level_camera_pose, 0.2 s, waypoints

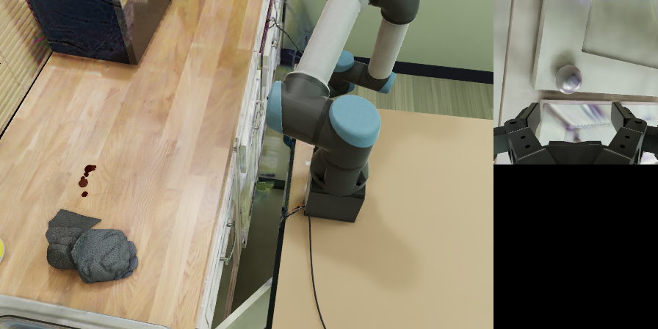R 97 1176 1050, -94 9 -32, 34 18 -92, 73. Camera 959, 0 83 56, 100 0 0
R524794513406509468534518408073

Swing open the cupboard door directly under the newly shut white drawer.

R523800514407510464538518409085
